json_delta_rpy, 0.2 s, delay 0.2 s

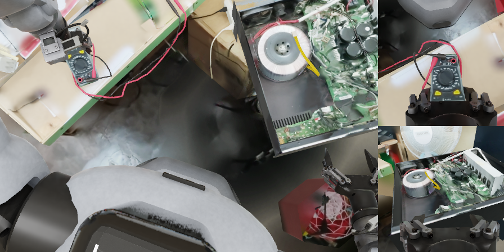R 295 -326 141, 78 22 -59, 28 -96 1, 90. L 328 371 67, 1 0 -100, -61 79 -1, 63. Camera 109 -8 1002, 14 5 -99, 32 -95 0

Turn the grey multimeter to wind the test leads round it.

{"left": {"position": {"x": -4.7, "y": 0.2, "z": -0.2}, "rotation": {"roll": 0.1, "pitch": -0.3, "yaw": -15.6}, "grip": 0.58}}
